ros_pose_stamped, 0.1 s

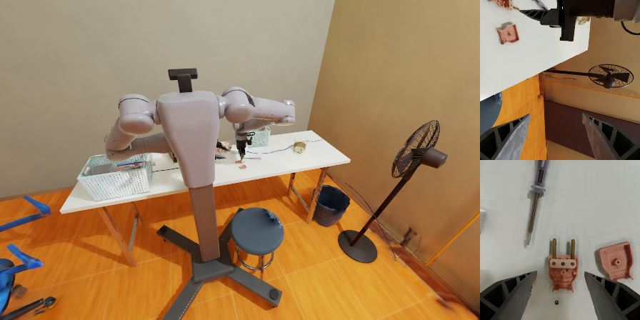R 289 -307 46, 1 0 -100, -100 9 -1, 44. L 154 -176 172, -17 -89 -43, 1 -44 90, 48. Camera -785 19 783, 79 -24 -56, -28 -96 0
right_pose: {position: {x: 0.2890, y: -0.3066, z: 0.0458}, orientation: {x: -0.673, y: 0.740, z: -0.003, w: 0.002}}
right_gripper: {position: 0.0436}
left_pose: {position: {x: 0.1541, y: -0.1756, z: 0.1721}, orientation: {x: 0.844, y: -0.042, z: -0.074, w: 0.529}}
left_gripper: {position: 0.0484}

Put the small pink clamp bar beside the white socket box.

right_pose: {position: {x: 0.2887, y: -0.3064, z: 0.0445}, orientation: {x: -0.673, y: 0.740, z: -0.003, w: 0.000}}
left_pose: {position: {x: 0.1542, y: -0.1757, z: 0.1722}, orientation: {x: 0.844, y: -0.042, z: -0.075, w: 0.529}}
left_gripper: {position: 0.0487}
